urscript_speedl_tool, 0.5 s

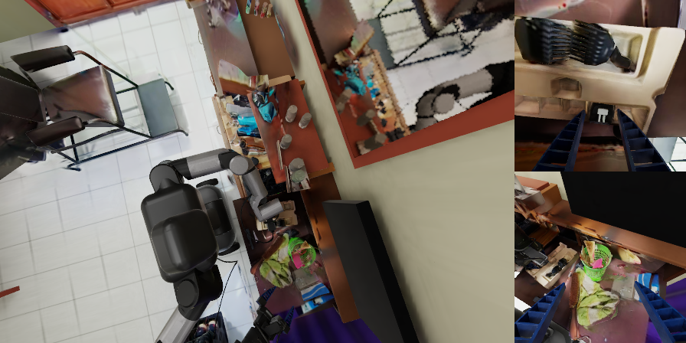R 97 1022 -417, 59 60 55, 68 0 -73, 102. L 43 1311 -53, 1 100 -1, -96 0 -27, 47. Camera 1360, -1 99 12, 100 1 0

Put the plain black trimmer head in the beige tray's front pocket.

speedl(in_tool([0.000, 0.000, 0.000, 0.00, 0.00, 0.00]), a=5) # right
rq_move(0) # right
speedl(in_tool([0.000, -0.001, -0.025, 0.01, 0.00, 0.00]), a=5) # left
rq_move(124) # left
